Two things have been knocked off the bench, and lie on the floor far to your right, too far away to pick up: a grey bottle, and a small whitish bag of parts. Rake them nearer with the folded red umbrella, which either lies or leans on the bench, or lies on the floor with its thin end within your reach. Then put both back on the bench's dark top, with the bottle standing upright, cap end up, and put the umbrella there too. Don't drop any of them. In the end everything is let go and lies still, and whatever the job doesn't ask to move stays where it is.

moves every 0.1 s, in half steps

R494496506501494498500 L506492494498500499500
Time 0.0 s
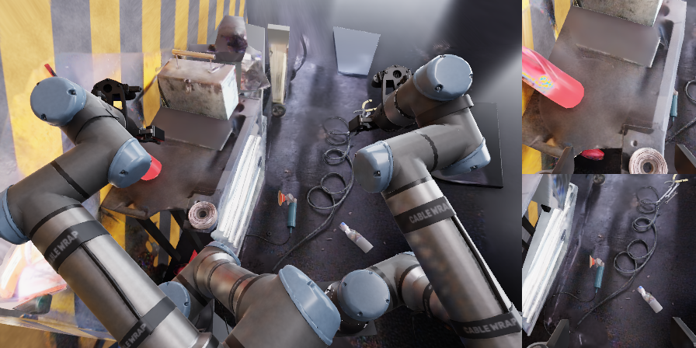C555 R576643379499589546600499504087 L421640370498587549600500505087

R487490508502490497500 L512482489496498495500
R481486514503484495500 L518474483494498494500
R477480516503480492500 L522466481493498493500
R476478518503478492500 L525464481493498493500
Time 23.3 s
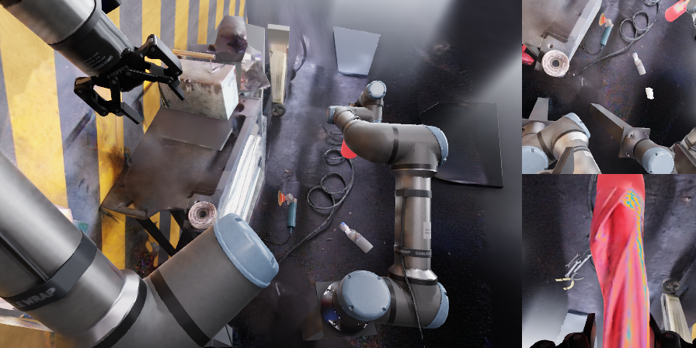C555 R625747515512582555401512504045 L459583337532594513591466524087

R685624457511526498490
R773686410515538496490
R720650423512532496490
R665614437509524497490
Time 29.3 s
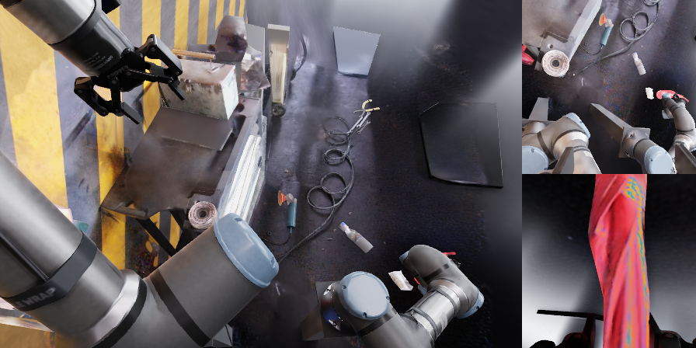C555 R741878365539574555409520537045 L459583337532594513591466524087

hold
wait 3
R500502500
R500504500
R500504500
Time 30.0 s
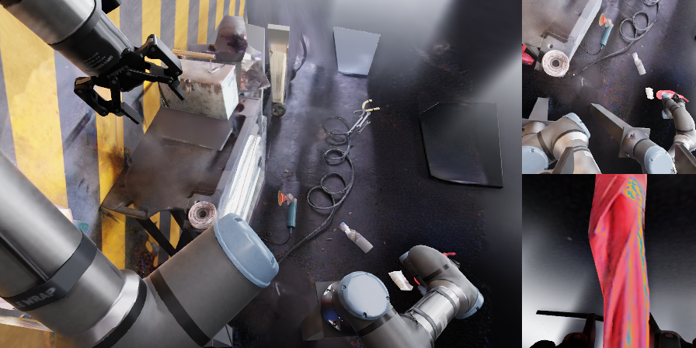C555 R741878365539574554409520537045 L459583337532594513591466524087

R500506500
R499506502
R499508502
R499508502
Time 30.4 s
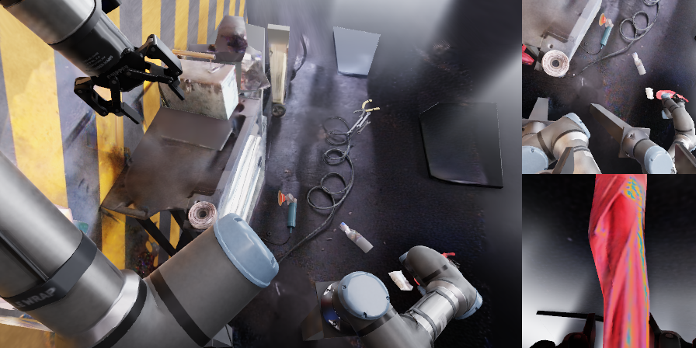C555 R741879365539574554409520537045 L459583337532594513591466524087

R499508502
R499508502
R499508502
R499508502
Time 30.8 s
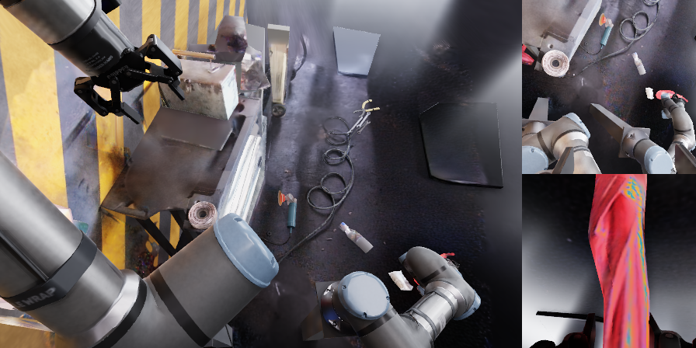C555 R741880365539574554409520537045 L459583337532594513591466524087

R501508503
R501508503
R502508501
R500508500
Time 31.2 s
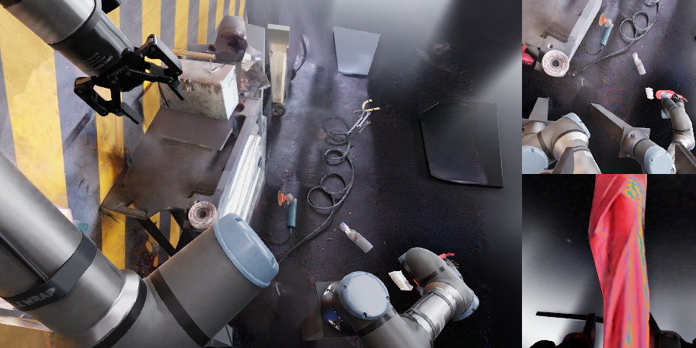C555 R742881365539574554409520537045 L459583337532594513591466524087

R500508500
R500508500
R499508502
R500500500
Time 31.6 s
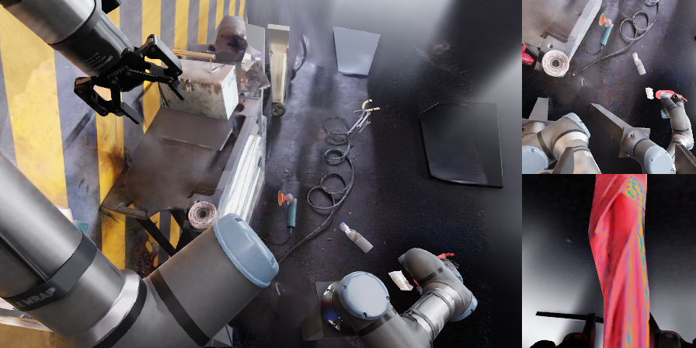C555 R742882365539574555409520537045 L459583337532594513591466524087

hold
hold
hold
hold
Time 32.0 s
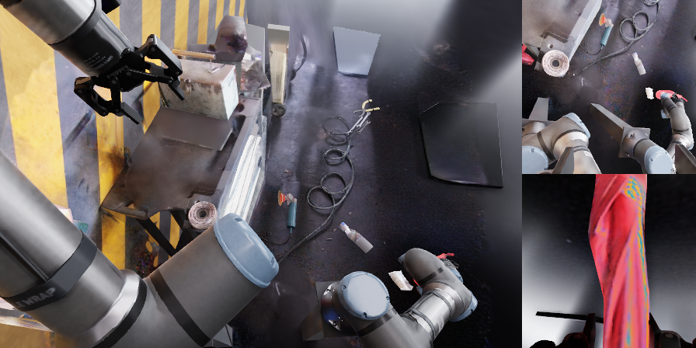C555 R742882365539574555409520537045 L459583337532594513591466524087

hold
hold
hold
R493496493503500499490
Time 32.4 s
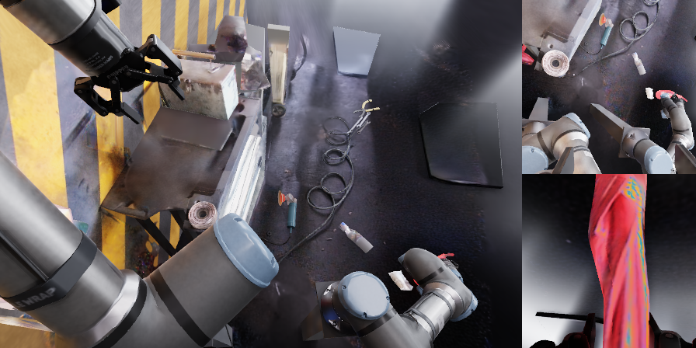C555 R742882365539574554409520537045 L459583337532594513591466524087

R483494486
R476490482507498500490
R472490477508498498490
R471492476508498498490
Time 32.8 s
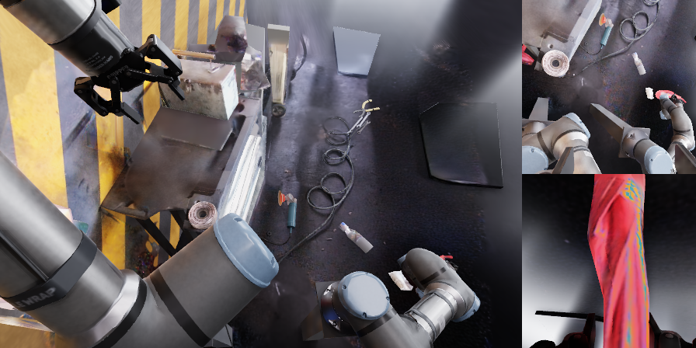C555 R739881362538573556409519537045 L459583337532594513591466524087

R471492476508498498490
R474492478508500498490
R477494480507500497490
R481494482507500497490
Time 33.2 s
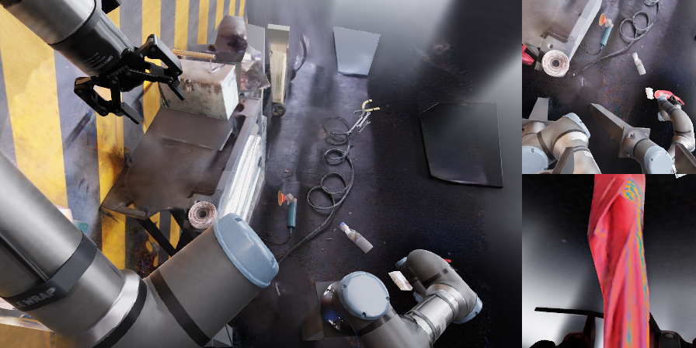C555 R736881360538572558409519537045 L459583337532594513591466524087

R482494483506500499490
R484494484
R486494486506500499490
R489494488
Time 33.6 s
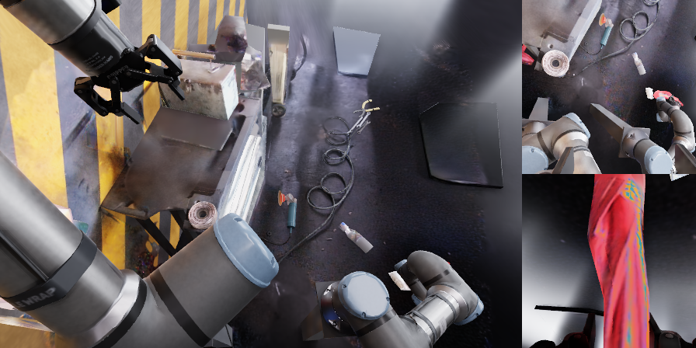C555 R733880357539570560409518538045 L459583337532594513591466524087

R491496492
R491496492
R493496493504500498490
R493498493
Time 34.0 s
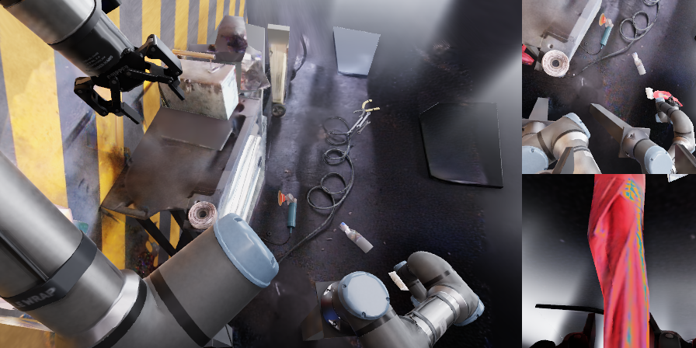C555 R732880356539570560409518538045 L459583337532594513591466524087

R493496493
R493498493
R490500493503500499490
R492500494
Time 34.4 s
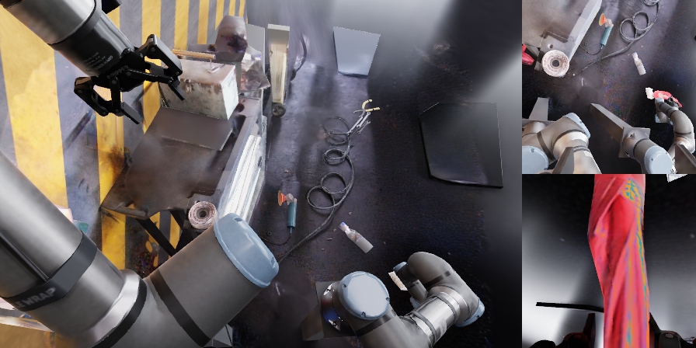C555 R731880355539569561409518538045 L459583337532594513591466524087

R493500496
R494500494
R494500494503500499490
R493500493
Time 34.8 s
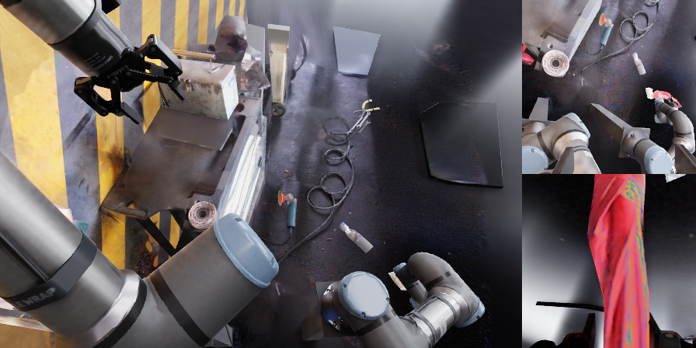C555 R730880355539568562409518538045 L459583337532594513591466524087

R492500494
R492502494
R492502494503498499490
R492502494
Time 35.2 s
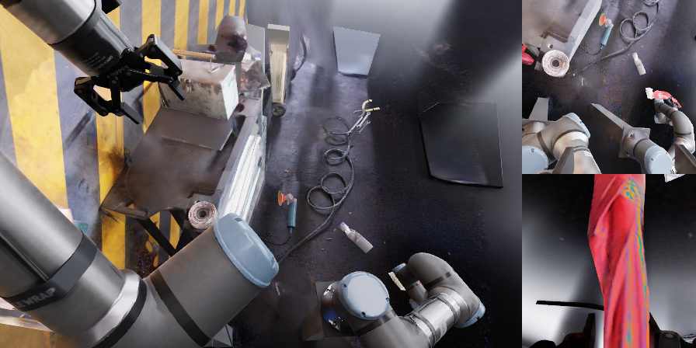C555 R730880354539568562409517538045 L459583337532594513591466524087

R492502494
R495502497
R497502498
R497502498
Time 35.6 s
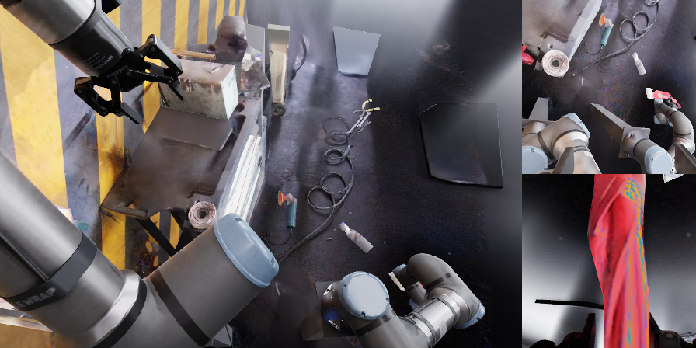C555 R729880354539567563409517538045 L459583337532594513591466524087

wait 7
R495500511
R490500522
R483500532
R483500532
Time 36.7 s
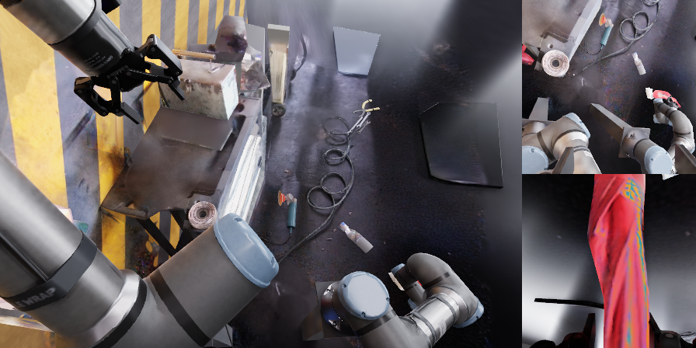C555 R728880355539567563409517538045 L459583337532594513591466524087

R480500534
R480500537
R479500539
R481500536
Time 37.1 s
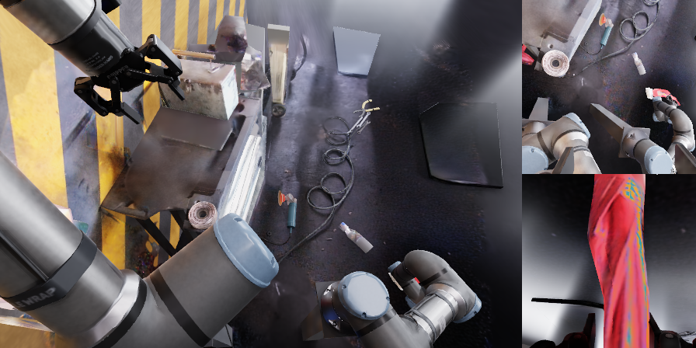C555 R725880360539567563409517537045 L459583337532594513591466524087

R479498517499502502490
R476498501499502504490
R473498487498502506490
R475496476498502506490
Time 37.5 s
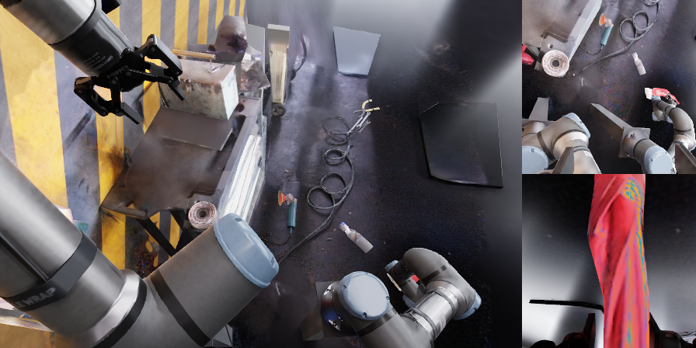C555 R722880360538568563409516538045 L459583337532594513591466524087

R475496469497502508490
R475496462497502508490
R481496468498502506490
R479496467498502506490
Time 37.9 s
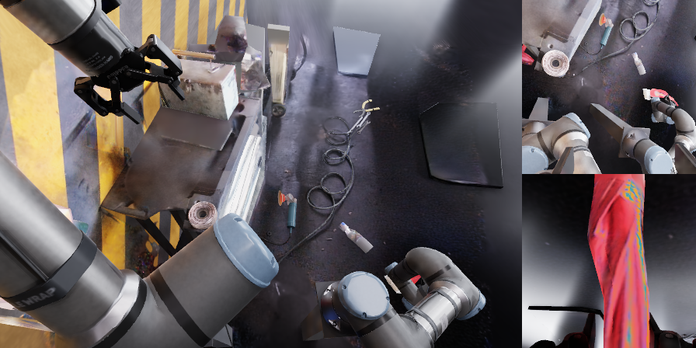C555 R719880356537570562409514539045 L459583337532594513591466524087

R479496467498502506490
R476496465497502508490
R479496470498502506490
R478496468498502506490
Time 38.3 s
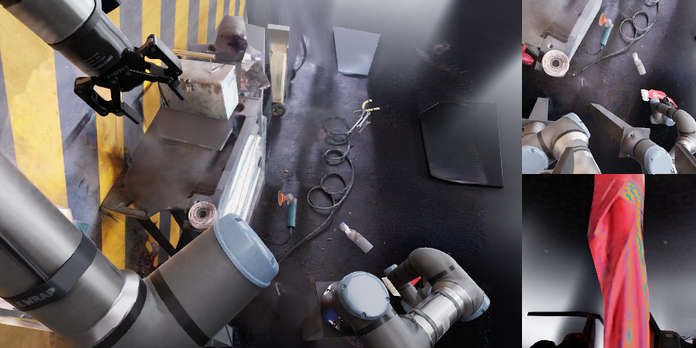C555 R716880352535571561409512539045 L459583337532594513591466524087

R475494469498502506490
R472494467497502508490
R476494472498502506490
R473496472497502508490
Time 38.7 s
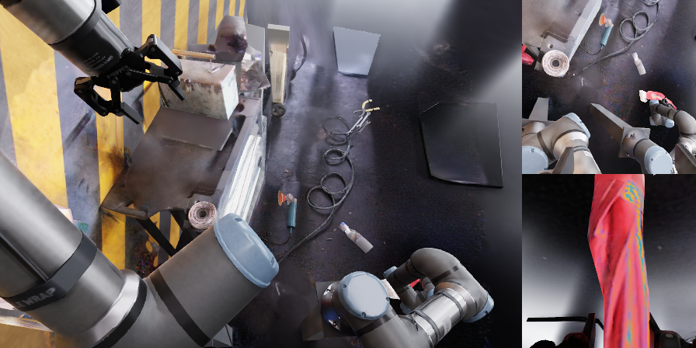C555 R713880348534573560409509540045 L459583337532594513591466524087

R472496474497502508490
R468496472497502508490
R473496475498500506490
R471496476498500506490
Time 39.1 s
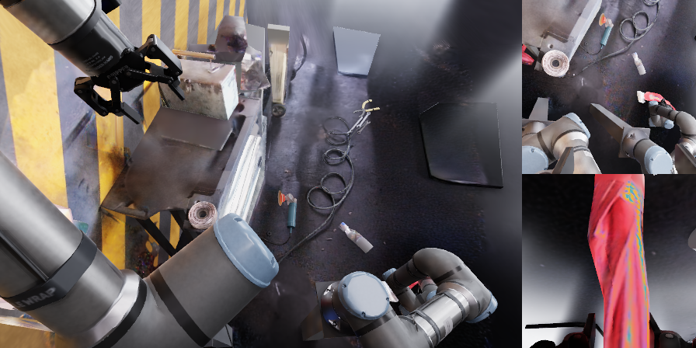C555 R709880345532574559409507540045 L459583337532594513591466524087

R469496477498500506490
R466498475497500508490
R470498480498502506490
R468498479497502508490
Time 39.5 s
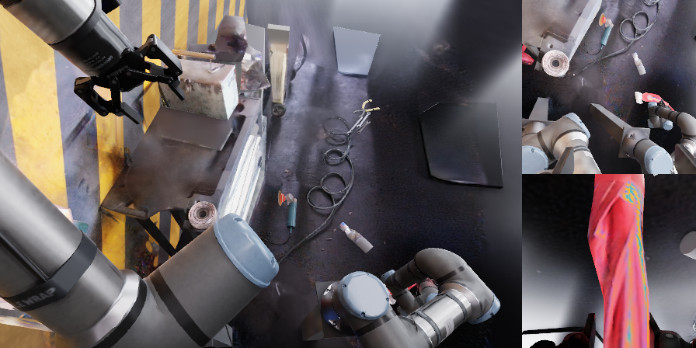C555 R705880342530576558409505540045 L459583337532594513591466524087

R466498480497500508490
R464498478497500508490
R467498481498500506490
R466498482498500506490
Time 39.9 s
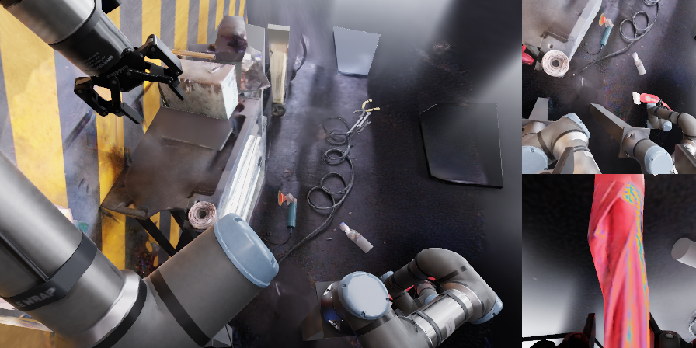C555 R701880340527577557409502541045 L459583337532594513591466524087

R464498481497500508490
R463498480497500508490
R466498482497500508490
R466498482497500508490
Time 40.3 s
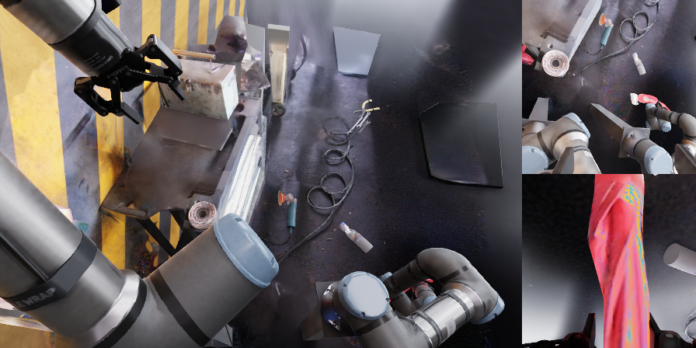C555 R696880337525579556409500541045 L459583337532594513591466524087

R464498481497500508490
R463498480497500508490
R466498482498500506490
R466498482498500506490
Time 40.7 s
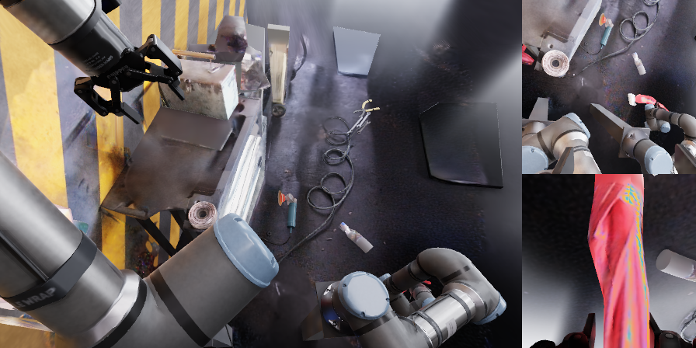C555 R692881335523580555409498541045 L459583337532594513591466524087

R464498481498500506490
R461498479497500508490
R466498482497500508490
R466498482497500508490
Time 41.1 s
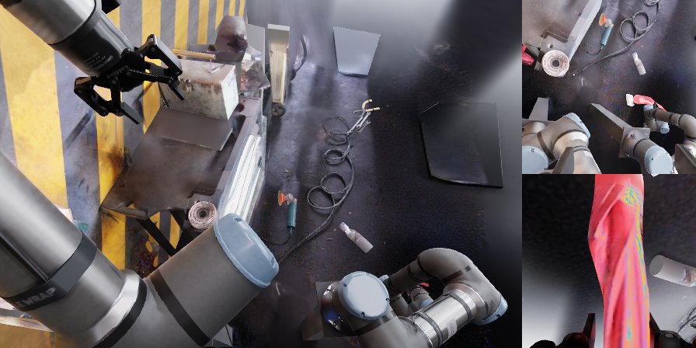C555 R688881333520581555409496541045 L459583337532594513591466524087

R464498481497500508490
R461500479497500508490
R466500482498500506490
R464498481497500505490
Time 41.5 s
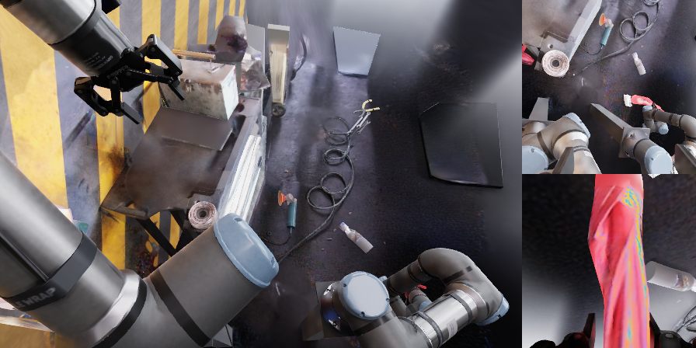C555 R683881330518582554409493541045 L459583337532594513591466524087

R463498483497500505490
R466498482497500505490
R468498483
R469498485
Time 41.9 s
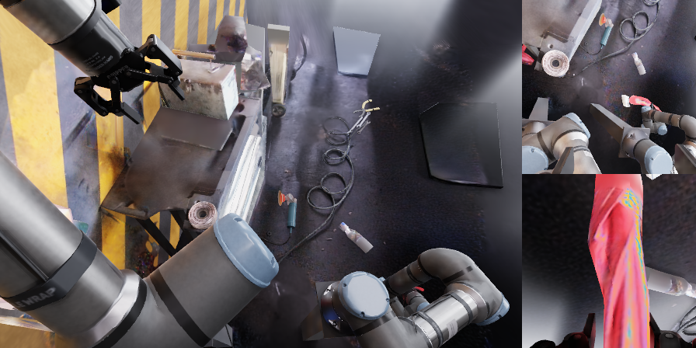C555 R679881328516583553409492541045 L459583337532594513591466524087

R479450488500500500490
R487404491502500497490
R496358495504500493490
R504326498506500492490
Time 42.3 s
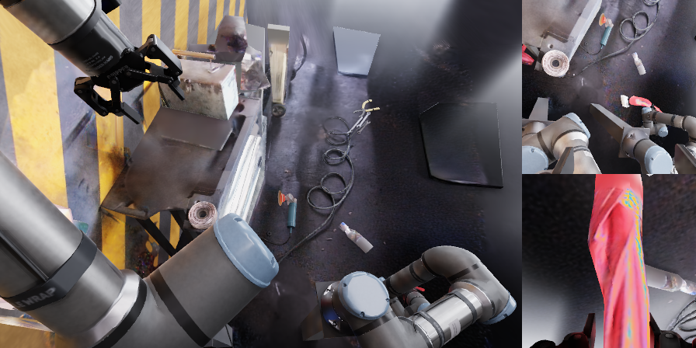C555 R677875327517583553409492541045 L459583337532594513591466524087

R506356499504500493490
R504398501
R503440499
R502468501
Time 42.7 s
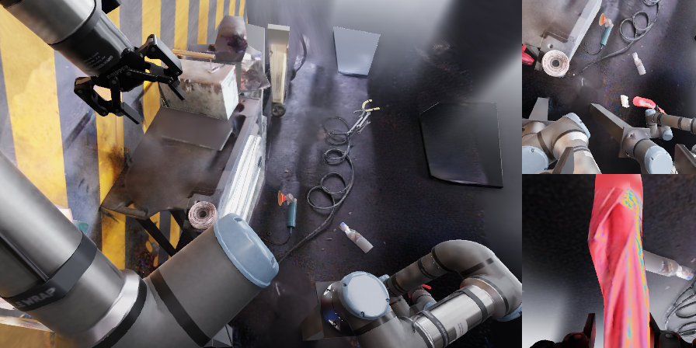C555 R677858327519582554409494541045 L459583337532594513591466524087

R500484500
R502490501
R500494500
hold
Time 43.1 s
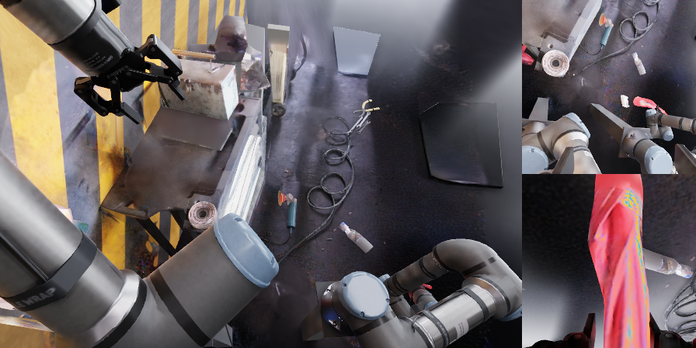C555 R677856327519582555409494541045 L459583337532594513591466524087

hold
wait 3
R508506513
R528510552498498499490
R553516612495496497490
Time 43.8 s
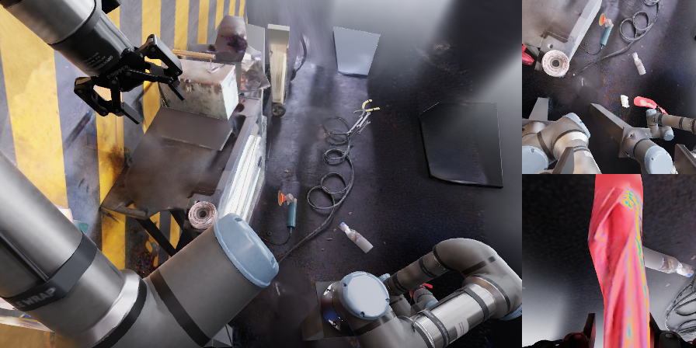C555 R679857329519582555409494540045 L459583337532594513591466524087

R576518690492492494490
R588512772491490492490
R571506737494492491490
R561492795495490489490
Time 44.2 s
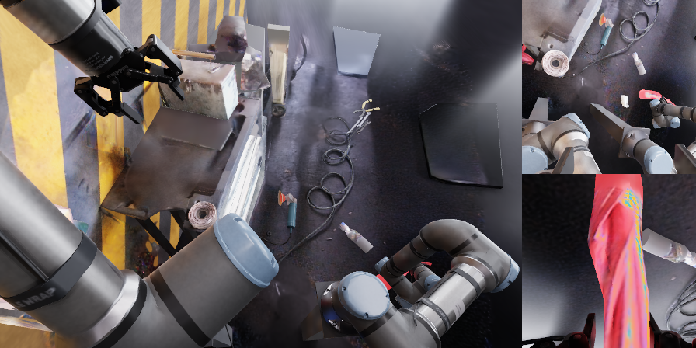C555 R687859350519583553407498538045 L459583337532594513591466524087

R538490725497494491490
R522476788498492489490
R510478723498494492490
R490464786501494488490
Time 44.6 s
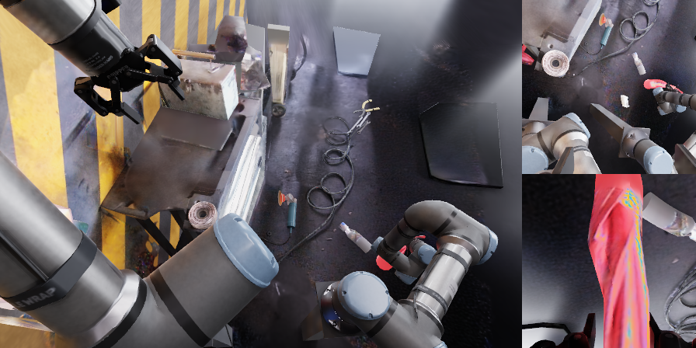C555 R692857384521583552406502534045 L459583337532594513591466524087

R487468722501494491490
R463454773504494491490
R465462707504496493490
R444450739506496492490
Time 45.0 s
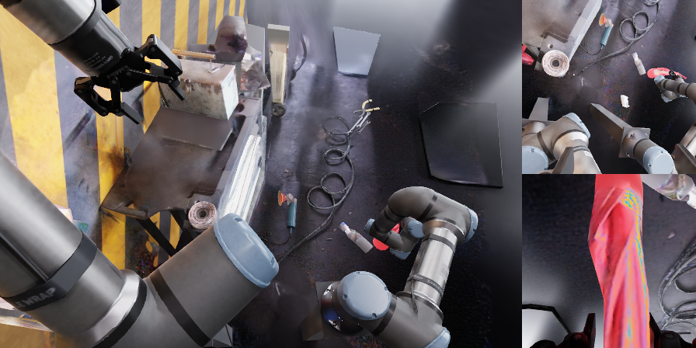C555 R689853413523581553406506532045 L459583337532594513591466524087

R432446736506496492490
R433450705504496493490
R447460652505496496490
R466474595
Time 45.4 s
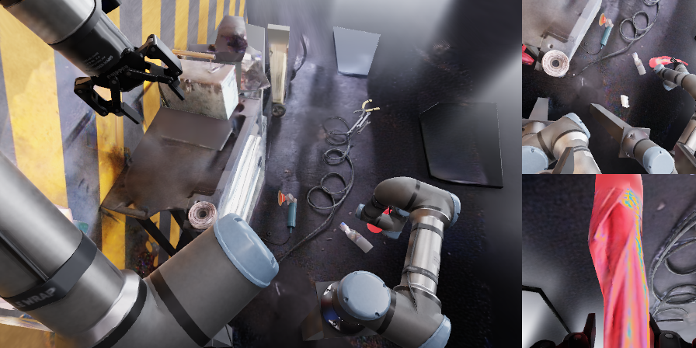C555 R682848436524580555405507531045 L459583337532594513591466524087

R480484552
R492490526
R496494514
R500496507
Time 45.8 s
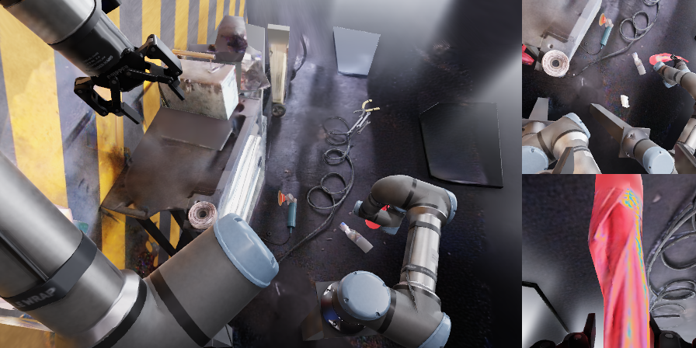C555 R680846442524579556405507530045 L459583337532594513591466524087

R499496504
hold
hold
hold
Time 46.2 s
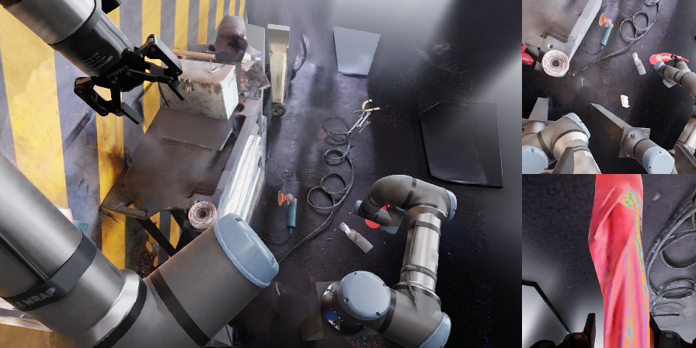C555 R680846442524579556405507530045 L459583337532594513591466524087

hold
hold
R499502497
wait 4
R501512498
R504524498
R505536496
R504546493499500497490
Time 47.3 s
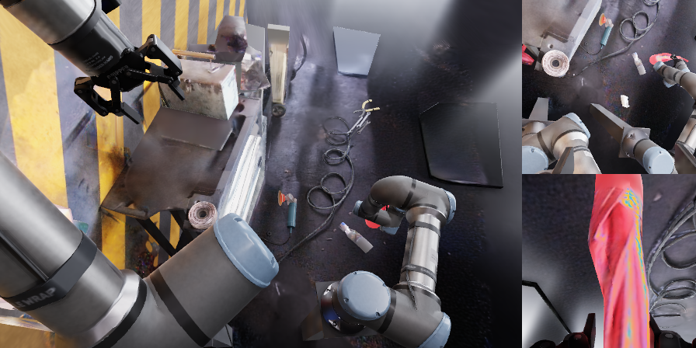C555 R680847442524579557405507530045 L459583337532594513591466524087

R503552492
R503554492
R503554492498498499490
R503552492
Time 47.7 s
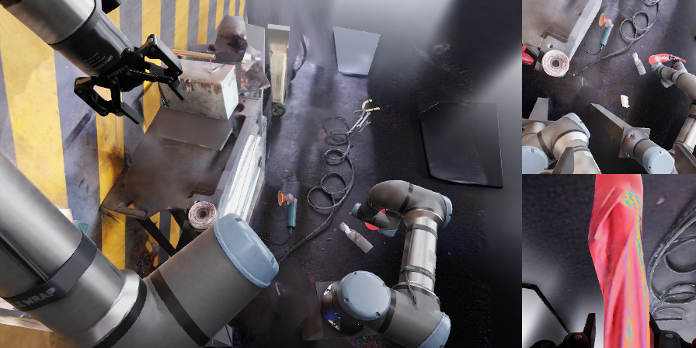C555 R681852442525579557405508530045 L459583337532594513591466524087

R504554491
R503554492
R503554492498498499490
R503554492
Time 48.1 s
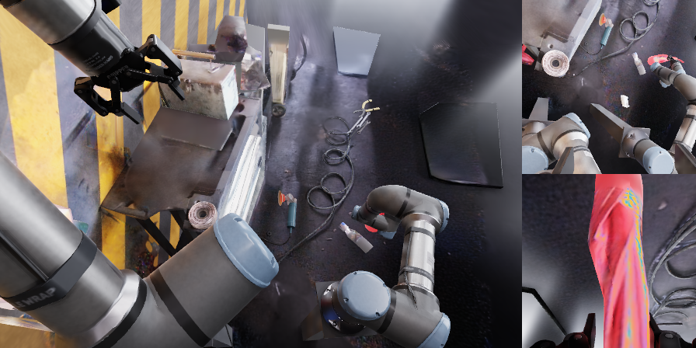C555 R682859441525579556405509529045 L459583337532594513591466524087

R503554492
R503554492
R503554492501498498490
R502544494
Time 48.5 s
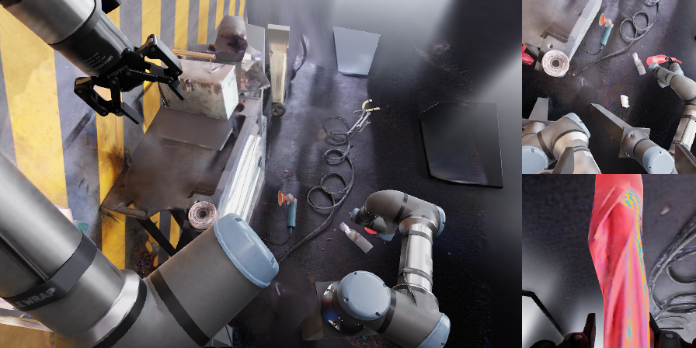C555 R682865440525579556405509529045 L459583337532594513591466524087

R500544493
R499544494
R497548493
R496548495
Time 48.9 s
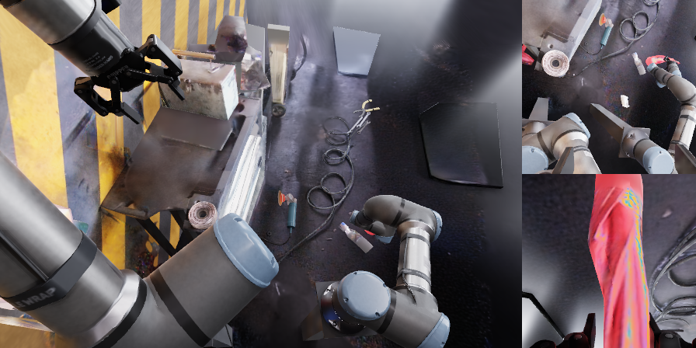C555 R682870440525578557405510529045 L459583337532594513591466524087

R496550495
R494552494
R494552494
R493544496
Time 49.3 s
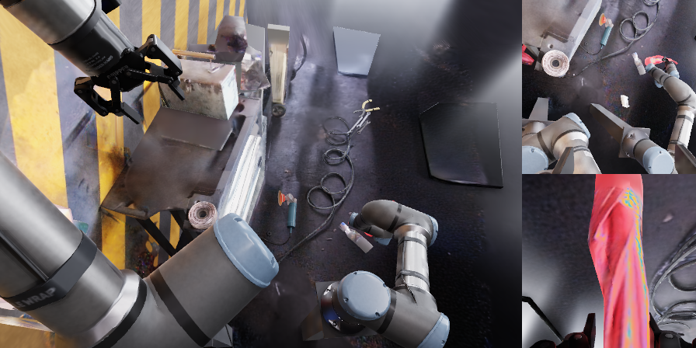C555 R682875439525578557405510529045 L459583337532594513591466524087

R485536490
R476528486498500503490
R466522482
R469516485
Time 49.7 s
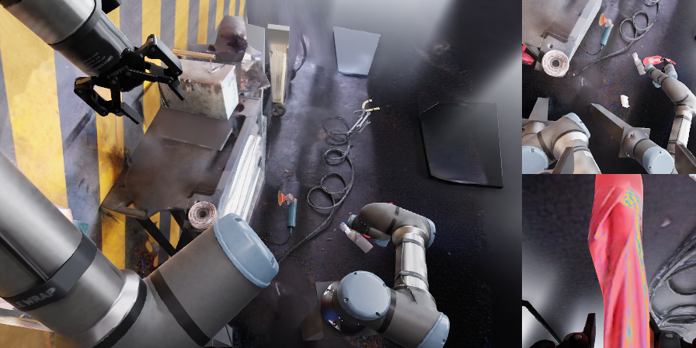C555 R680879438524579557405509528045 L459583337532594513591466524087

R466512480
R464506481498500503490
R461502479
R467498485
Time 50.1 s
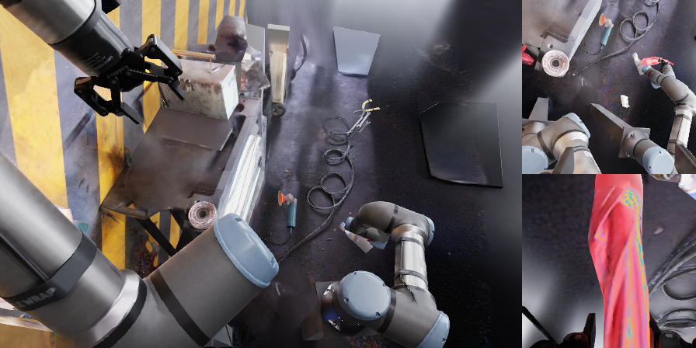C555 R676880436524579556404508528045 L459583337532594513591466524087

R466498482498500503490
R464498481
R461500479
R466500482499500504490
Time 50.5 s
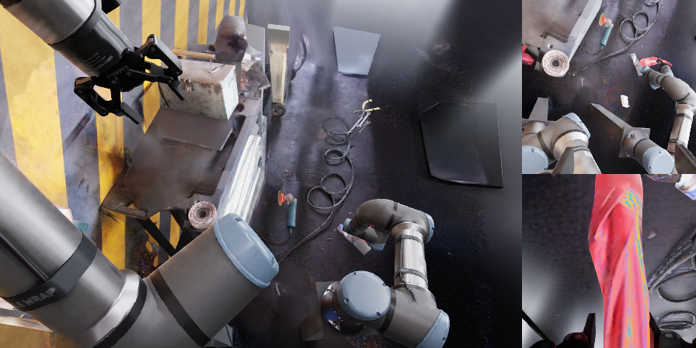C555 R672880433523580555404507528045 L459583337532594513591466524087

R466500480
R466498480
R462498477499500504490
R467498481
